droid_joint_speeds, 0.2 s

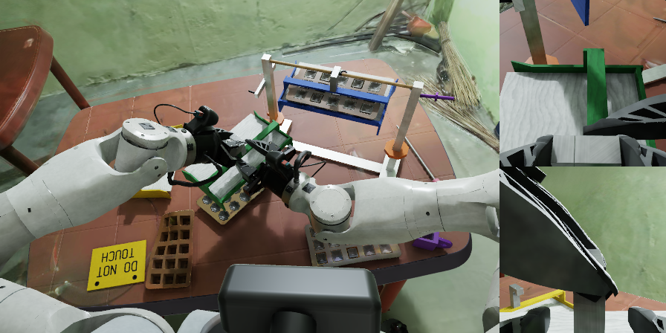R joints -11 -60 -25 -105 70 -24 -33, 461 139 210, 64 77 -3, 77 -64 0, 45. L joints -32 -17 38 -120 -95 29 4, 468 152 241, 59 -49 -64, -65 -76 -1, 33. Camera -4 -11 851, 54 17 -82, 9 -99 -14

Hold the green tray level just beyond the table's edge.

[-0.01, -0.01, 0.00, -0.02, -0.01, 0.00, -0.07, 1.00, 0.00, 0.00, 0.00, 0.00, 0.00, 0.00, 0.00, 1.00]
